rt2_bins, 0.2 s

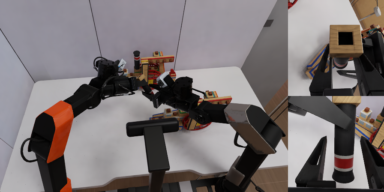R 347 -28 211, 67 70 -25, 71 -70 -4, 47. L 362 -13 230, 36 -85 -39, -49 -53 69, 27. Camera -175 45 830, 62 -7 -78, -11 -99 0

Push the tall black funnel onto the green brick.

0 127 128 128 128 128 128 132 128 128 128 128 128 128 255
